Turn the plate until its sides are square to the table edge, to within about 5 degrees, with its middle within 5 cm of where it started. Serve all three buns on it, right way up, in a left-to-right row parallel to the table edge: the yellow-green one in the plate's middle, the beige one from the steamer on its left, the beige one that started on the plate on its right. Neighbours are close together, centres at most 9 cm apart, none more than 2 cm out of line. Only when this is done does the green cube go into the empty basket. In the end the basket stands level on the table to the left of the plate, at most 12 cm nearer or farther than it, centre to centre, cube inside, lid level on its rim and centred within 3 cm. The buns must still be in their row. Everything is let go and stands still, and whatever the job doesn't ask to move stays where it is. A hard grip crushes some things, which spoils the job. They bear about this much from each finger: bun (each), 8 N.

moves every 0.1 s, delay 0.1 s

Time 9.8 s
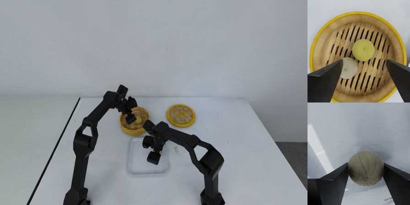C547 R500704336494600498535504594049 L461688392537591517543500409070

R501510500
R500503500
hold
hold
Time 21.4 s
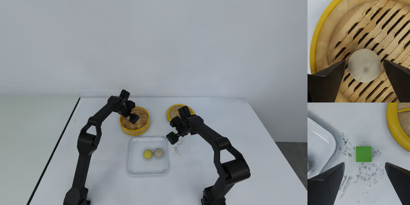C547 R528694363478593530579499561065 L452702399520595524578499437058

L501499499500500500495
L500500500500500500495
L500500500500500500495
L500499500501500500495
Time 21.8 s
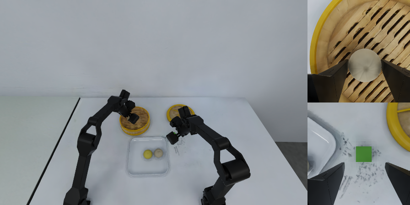C547 R528694363478593530579499561065 L452702399520595524578499437050

L500500500500500500495
L500491499
L501480499
L503472488
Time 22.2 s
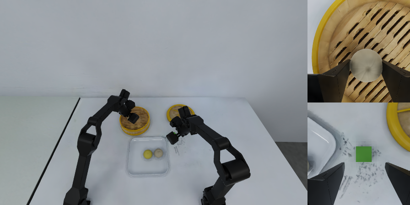C547 R528694363478593530579499561065 L452699399520595524578499437046

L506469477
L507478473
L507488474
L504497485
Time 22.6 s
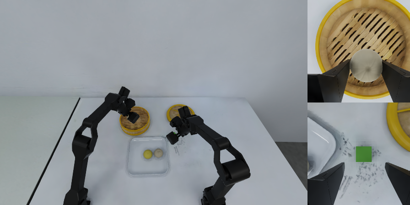C547 R528694363478593530579499561065 L455689389521595524577499437046

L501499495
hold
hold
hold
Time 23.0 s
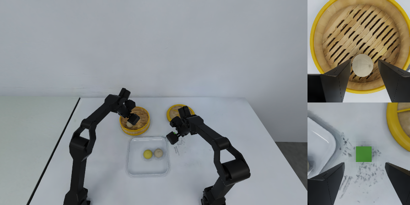C547 R528694363478593530579499561065 L455689388520595524578499437043

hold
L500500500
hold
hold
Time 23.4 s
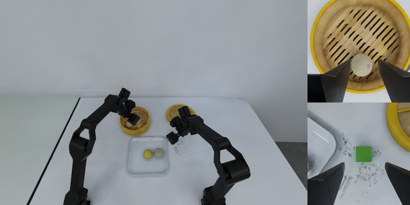C547 R528694363478593530579499561065 L455689388520595524578499437043

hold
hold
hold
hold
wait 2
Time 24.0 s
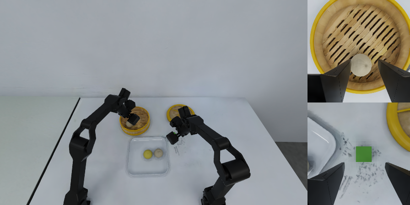C547 R528694363478593530579499561065 L455689388520595524578499437043

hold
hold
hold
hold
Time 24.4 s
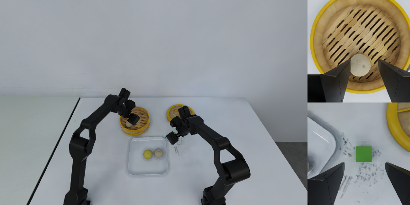C547 R528694363478593530579499561065 L455689388520595524578499437043

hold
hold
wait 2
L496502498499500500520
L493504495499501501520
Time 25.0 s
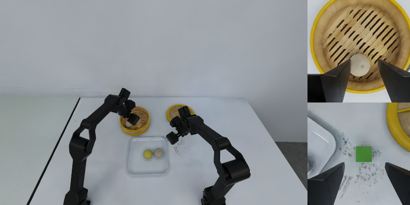C547 R528694363478593530579499561065 L455689388520595524578499437055

L488509494498501502508
L487515494498501502500
L494523498498501502500
L500529502498502502500
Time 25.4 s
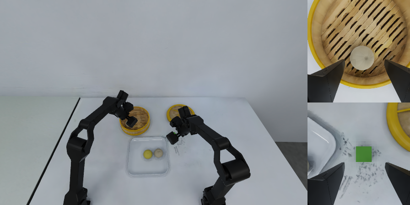C547 R528694363478593530579499561065 L450695386518596521577499437064

L503524504
L503519504
L502509503
L501503501
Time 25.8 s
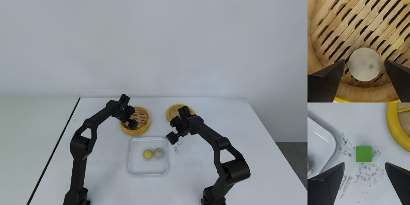C547 R528694363478593530579499561065 L451703387517596520576500435064

hold
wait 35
L500500500500500500495
L500500500500500500495
L500500500500500500495
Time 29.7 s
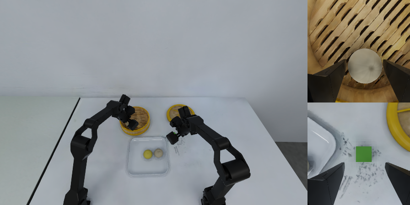C547 R528694363478593530579499561065 L451703387517596520576500435057

L500499500500499500495
L500499500500500500495
L500500500500500500495
L500500500500500500495
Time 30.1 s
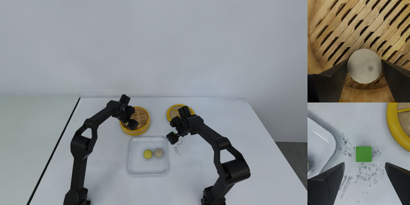C547 R528694363478593530579499561065 L451703387517596520576500435048

hold
L500490499
L501480498
L504472487500502499500
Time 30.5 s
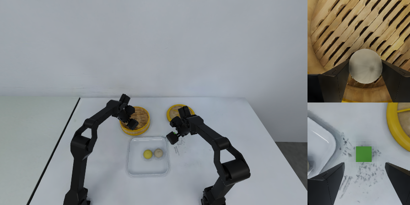C547 R528694363478593530579499561065 L451699387517596520576500435046

L508470477499504497500
L509479474498504497500
L509489475498503498500
L505496486
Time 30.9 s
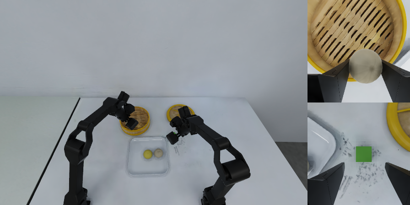C547 R528694363478593530579499561065 L454690378521596517573496432046

L502499495
hold
hold
hold
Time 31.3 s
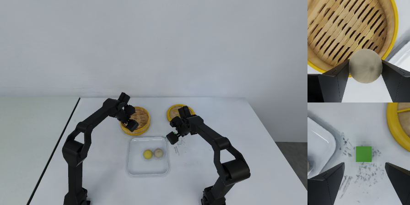C547 R528694363478593530579499561065 L455690377521596517573496431046

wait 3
L503502490500501499500
L507503479
L514507462499504497500
L518508450498506496500
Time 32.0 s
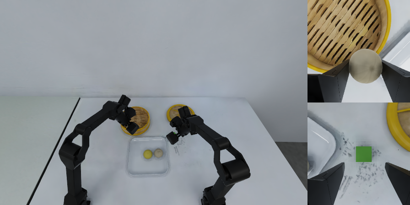C547 R528694363478593530579499561065 L458691369523596516571495430046

L520511443497508494500
L521511442497508494500
L520516445497507494500
L518519449497506495500
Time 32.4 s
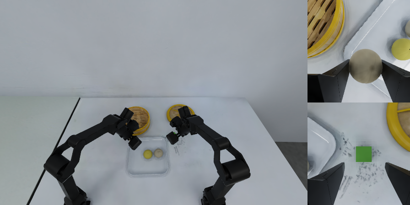C547 R528694363478593530579499561065 L466695346532594510563487423046

L513524463498504497500
L509527476499503498500
L504523489
L501518496
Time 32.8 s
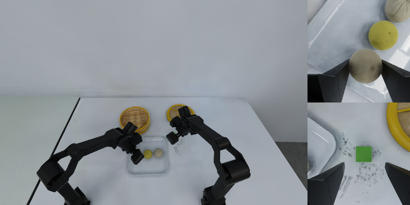C547 R528694363478593530579499561065 L470705335536593507559483421046

L500509500
L500503500
hold
hold
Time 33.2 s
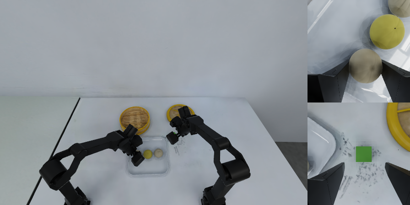C547 R528694363478593530579499561065 L470707335536593507559483421046

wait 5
L500500500500500500516
L500501500500500500516
L499489501500500500506
L498477503
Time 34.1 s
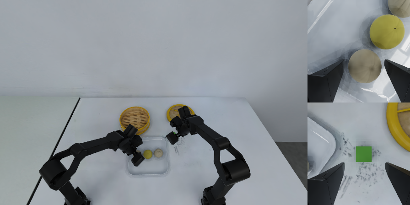C547 R528694363478593530579499561065 L470706335536593507559483421063

L489467521501495501500
L480465536501489502500
L471472551501483504500
L468482556501481505500
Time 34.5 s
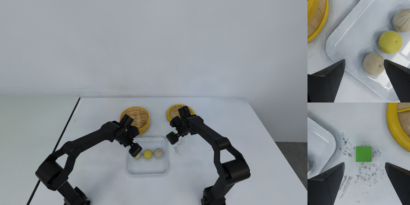C547 R528694363478593530579499561065 L463693347532594512569485429062

L467489559501479506500
L467492560501478506500
L466494560501478506500
L466494559501479505500
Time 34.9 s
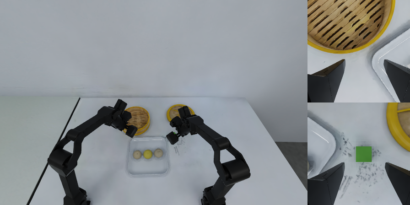C547 R528694363478593530579499561065 L450690371519596521588493453062

L467494557501481505500
L468493556502482505500
L474494545501487503500
L480496534500491502500
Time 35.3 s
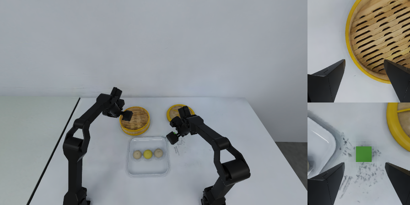C547 R528694363478593530579499561065 L438688391509596526596498473062

L490499517500496501500
L497500506
hold
hold
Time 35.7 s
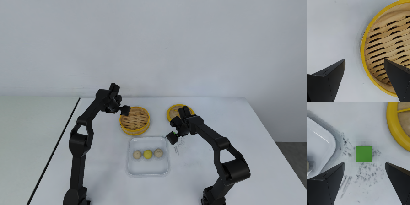C547 R528694363478593530579499561065 L435687397506596526598499478062

hold
hold
R497511503499500500489 L500511503500500500474
R494519508500500500489 L502521506500500500474
R493527510 L502528508500500500488
